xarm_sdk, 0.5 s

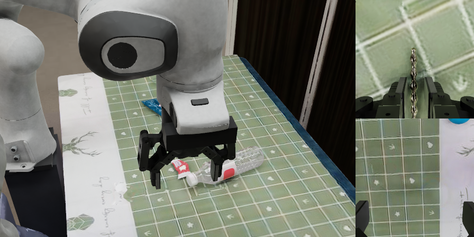R 329 -259 307, -1 1 -100, -100 1 1, 85. L 319 617 22, 0 -1 -100, -37 -93 1, 17. Camera 214 -730 775, 17 79 -59, 98 -21 0
right.set_servo_cartesian([329.2, -259.0, 307.1, 179.4, 0.8, -90.8])
right.set_gripper_position(849)
left.set_servo_cartesian([318.8, 617.3, 22.0, 179.7, -0.1, -21.6])
left.set_gripper_position(171)

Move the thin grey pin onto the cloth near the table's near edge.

left.set_servo_cartesian([318.6, 619.5, 19.8, 179.8, -0.1, -22.0])
left.set_gripper_position(2)
